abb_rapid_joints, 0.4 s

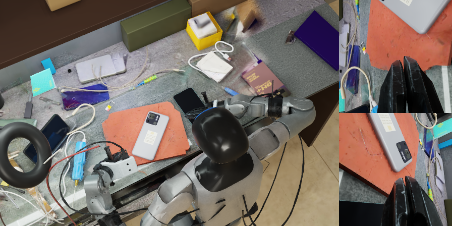R joints -22 -74 37 -37 6 -2 17, 243 -44 70, 43 81 -40, 65 3 76, 0. L joints 19 59 39 -20 -11 -22 -72, 223 212 79, 54 -60 -59, -72 4 -70, 0. Camera -350 347 1431, 41 -22 -88, -48 -88 0
T_ROB_R: MoveAbsJ [-22.5,-74.3,37.0,-36.9,5.7,-1.9,16.7], vmax, fine, tool0;
T_ROB_R: g_MoveTo 0.0;
T_ROB_L: MoveAbsJ [18.5,59.5,38.9,-20.3,-10.6,-22.2,-71.5], vmax, fine, tool0;
T_ROB_L: g_MoveTo 0.0;

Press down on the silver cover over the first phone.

T_ROB_R: MoveAbsJ [-30.2,-69.1,41.3,-37.7,-3.2,-0.5,21.6], vmax, fine, tool0;
T_ROB_L: MoveAbsJ [13.8,62.9,35.8,-16.0,-8.3,-30.9,-72.5], vmax, fine, tool0;
